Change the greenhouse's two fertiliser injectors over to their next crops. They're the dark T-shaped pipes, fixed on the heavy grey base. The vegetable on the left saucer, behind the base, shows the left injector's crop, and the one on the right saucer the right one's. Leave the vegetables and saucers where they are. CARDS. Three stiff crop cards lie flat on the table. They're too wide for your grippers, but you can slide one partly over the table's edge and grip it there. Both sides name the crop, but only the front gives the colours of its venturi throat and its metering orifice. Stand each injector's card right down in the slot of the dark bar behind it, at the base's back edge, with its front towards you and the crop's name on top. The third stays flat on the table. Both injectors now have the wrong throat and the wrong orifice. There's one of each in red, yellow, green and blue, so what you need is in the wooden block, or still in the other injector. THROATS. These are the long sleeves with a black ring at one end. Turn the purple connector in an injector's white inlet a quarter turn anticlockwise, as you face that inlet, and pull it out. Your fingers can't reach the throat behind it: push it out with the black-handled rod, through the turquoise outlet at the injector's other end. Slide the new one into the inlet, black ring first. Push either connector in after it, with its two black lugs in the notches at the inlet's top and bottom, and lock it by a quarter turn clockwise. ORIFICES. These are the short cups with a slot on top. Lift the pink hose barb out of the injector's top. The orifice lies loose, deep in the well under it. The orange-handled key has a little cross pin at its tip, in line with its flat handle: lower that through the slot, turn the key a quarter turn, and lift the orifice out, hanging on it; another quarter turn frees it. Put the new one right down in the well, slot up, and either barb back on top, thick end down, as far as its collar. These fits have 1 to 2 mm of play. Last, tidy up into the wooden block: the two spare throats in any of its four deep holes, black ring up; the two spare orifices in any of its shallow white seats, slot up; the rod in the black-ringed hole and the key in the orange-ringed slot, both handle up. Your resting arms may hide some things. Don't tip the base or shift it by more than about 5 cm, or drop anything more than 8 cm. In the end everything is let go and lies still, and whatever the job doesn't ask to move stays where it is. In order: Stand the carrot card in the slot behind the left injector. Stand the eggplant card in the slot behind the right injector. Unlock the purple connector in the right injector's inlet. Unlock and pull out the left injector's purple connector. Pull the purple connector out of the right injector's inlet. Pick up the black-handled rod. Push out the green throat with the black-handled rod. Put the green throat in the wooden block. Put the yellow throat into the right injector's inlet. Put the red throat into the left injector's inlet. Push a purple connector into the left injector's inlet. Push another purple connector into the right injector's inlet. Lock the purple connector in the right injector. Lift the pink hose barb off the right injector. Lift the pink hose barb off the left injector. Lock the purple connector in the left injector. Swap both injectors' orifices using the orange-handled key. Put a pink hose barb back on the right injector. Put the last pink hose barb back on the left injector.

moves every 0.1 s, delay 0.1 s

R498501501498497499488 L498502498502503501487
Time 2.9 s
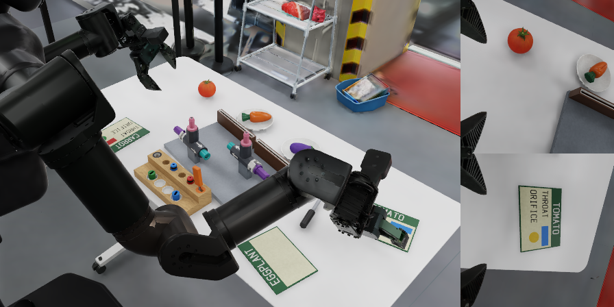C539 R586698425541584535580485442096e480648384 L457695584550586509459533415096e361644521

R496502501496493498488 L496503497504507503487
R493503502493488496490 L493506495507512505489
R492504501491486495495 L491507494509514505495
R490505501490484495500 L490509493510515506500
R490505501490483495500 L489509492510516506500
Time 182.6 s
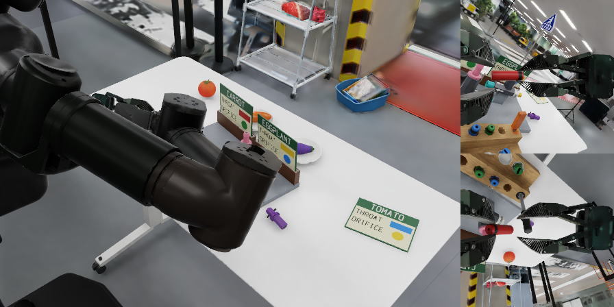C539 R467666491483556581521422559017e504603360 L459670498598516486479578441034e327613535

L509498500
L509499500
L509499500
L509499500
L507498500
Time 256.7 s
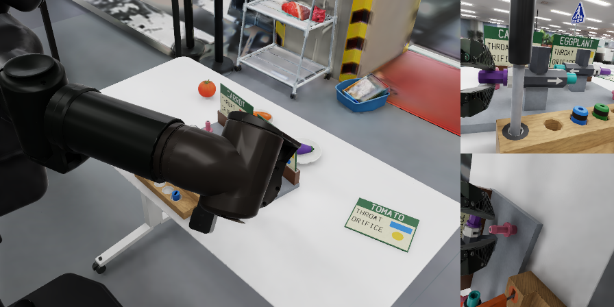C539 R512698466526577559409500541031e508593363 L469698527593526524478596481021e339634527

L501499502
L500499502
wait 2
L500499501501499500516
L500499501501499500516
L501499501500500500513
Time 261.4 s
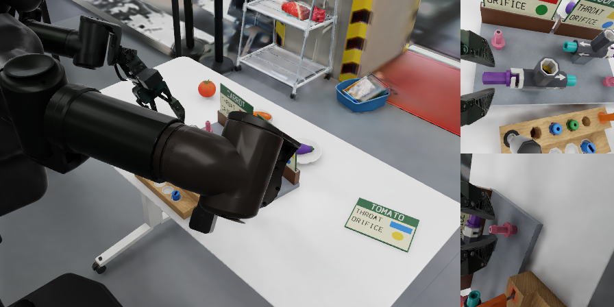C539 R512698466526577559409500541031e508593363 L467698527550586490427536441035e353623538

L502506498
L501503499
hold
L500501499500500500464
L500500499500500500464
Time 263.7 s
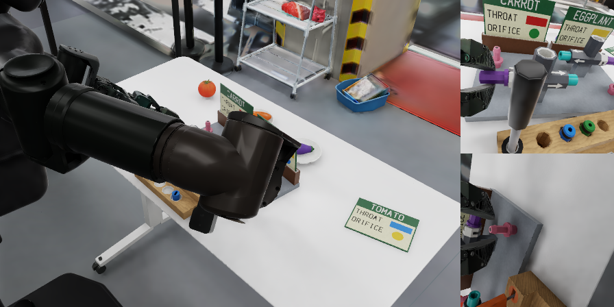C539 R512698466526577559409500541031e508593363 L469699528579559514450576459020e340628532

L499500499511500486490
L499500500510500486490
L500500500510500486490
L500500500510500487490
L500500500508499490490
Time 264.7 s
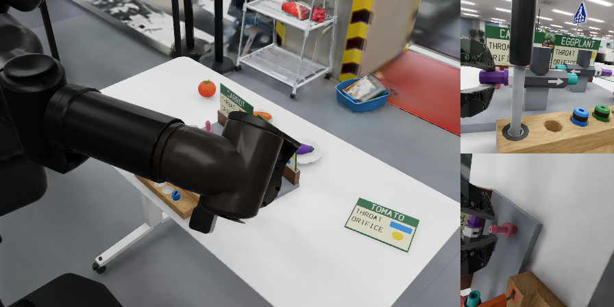C539 R512698466526577559409500541031e508592364 L469698528593527525478595480021e337636525

hold
R498493500497502502508 L500500501500500500516
R496487501494504503508 L500500500500500500516
R493474507492506503506 L500500501500500500513
R489469507489507504500 L500500501500500500506
R485468511488507504500 L491497499
R483472511488508505500 L482494497
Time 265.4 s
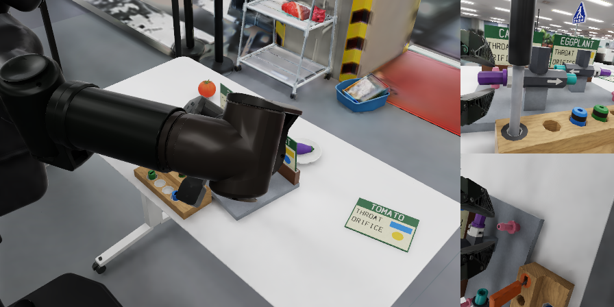C539 R508690466527587541415501552039e510588369 L469698527593527524478595480035e337635525

R476480513488508505500 L478495496
R474487513487508504500 L479495495
R469494513487508505500 L487498497
R470498513488507505500 L495501499
R478501509492504503500e499495537 L498500500
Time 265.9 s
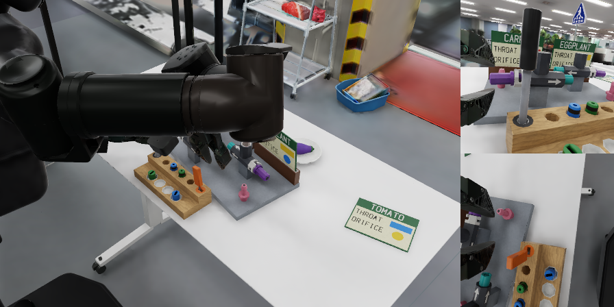C539 R494682471522597512425509566039e513581392 L461696526593527524478595480035e331631526

R483503508494503502500 L499500500
R485504505493504502500 L499501500
R486503506494504502500
R488503505495503502500
R490503504496502502500
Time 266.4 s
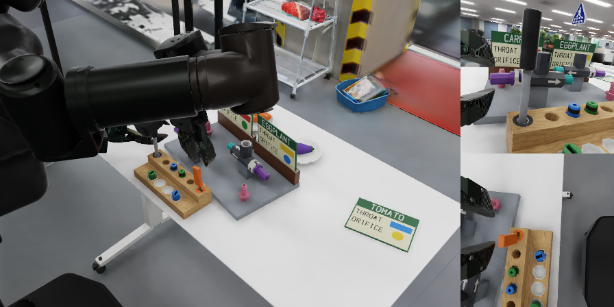C539 R487683473519598500430513570039e512581406 L461696525593527524478595480035e331631526

R492503503497502501500
R493503502497502501500
R493504502497502501500
R494504503498502501500
R494503502498501501500
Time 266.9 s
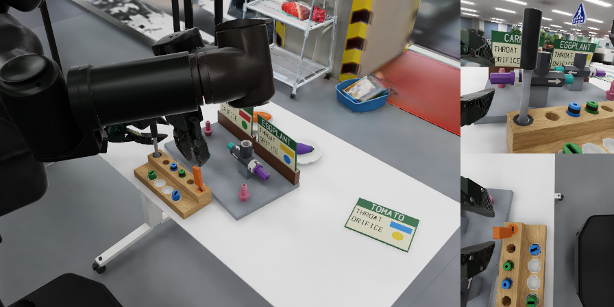C539 R484685474517598495432515571039e511582411 L461696526593527524478595480035e331631526

R497501501
hold
hold
hold
R501507500
R502513499
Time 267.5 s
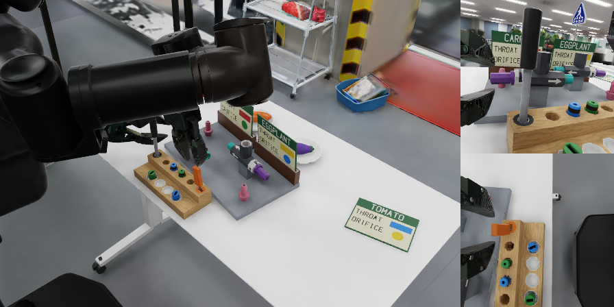C539 R483686475516598494432516572039e510583413 L461696526593527524478595480035e331631526

R502518498
R502519497
R502516497
R502513498
R502511499
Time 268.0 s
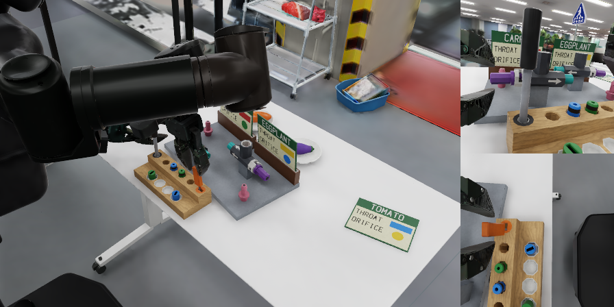C539 R484693474516598493432516572039e510586413 L461696526593527524478595480035e331631526

R502510499
R501507499
R501507499
R501508500
R501508499
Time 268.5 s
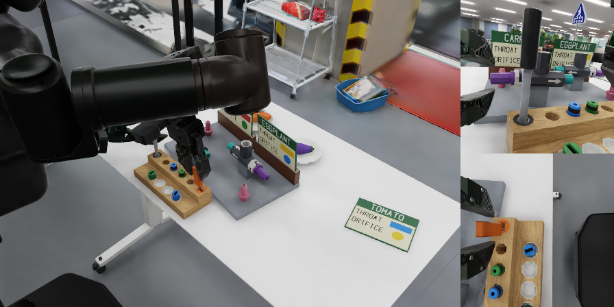C539 R485697474516598493432516572039e510588414 L461696526593527524478595480035e331631526

R501506499
R501504499
hold
R500501500500501500461
R500501500500501500461
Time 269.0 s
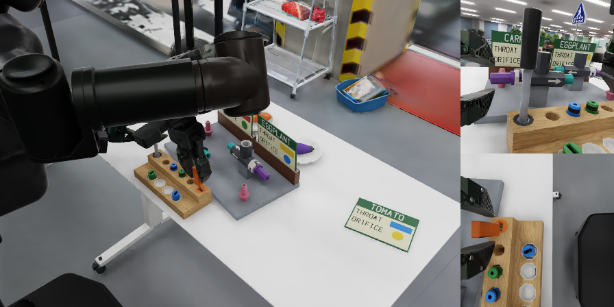C539 R485699474516598493432516572034e510589414 L461696526593527524478595480035e331631526

R500501500500500500472
R500501500500500500479
R500500500500500500479
R500500500500500500479
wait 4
R500493500
R500485500
R500477500
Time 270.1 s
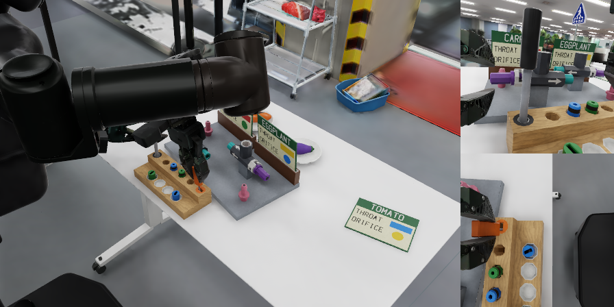C539 R485697474516598493432516572022e510588414 L461696526593527524478595480035e331631526

R500474500
R500474503
R500474505501502500490
R499473517503508500490
R498472528504513500490
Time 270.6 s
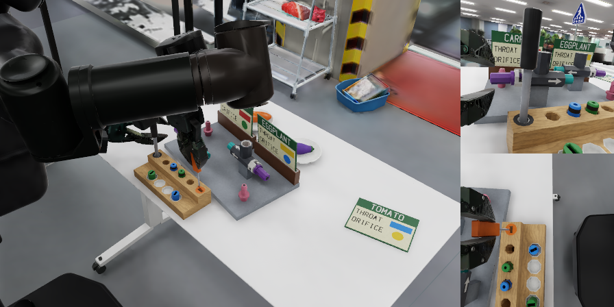C539 R484686475516599493435516574022e510583413 L461696526593527524478595480035e331631526

R496469537505515501490
R494468540505517501490
R494467540505517501490
R493468540505517501490
R495470540505517501490
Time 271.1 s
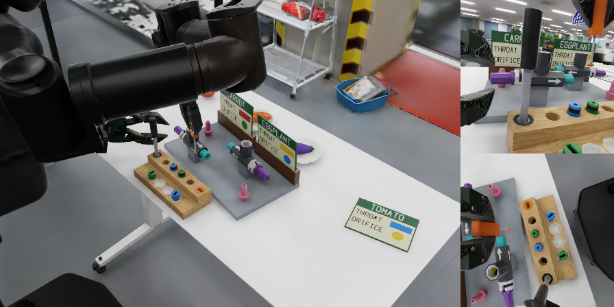C539 R482671493512599496460508591022e507580420 L461696526593527524478595480035e331631526

R493473540505517501490
R494485532504513501490
R495497522503508501490
R497503514502506501490
R497502511501505500490
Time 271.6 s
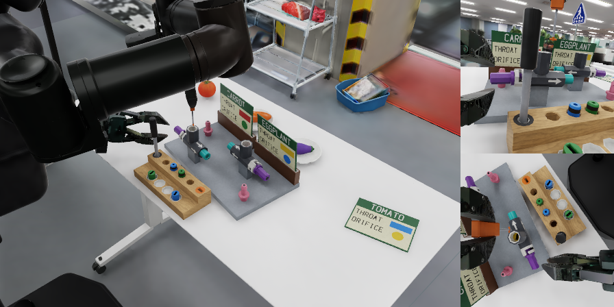C539 R480663508510599501483501598022e503579429 L461696526593527524478595480035e331631526

R497500506
R497502503
R499505502
R500507502501501501490
R500507501
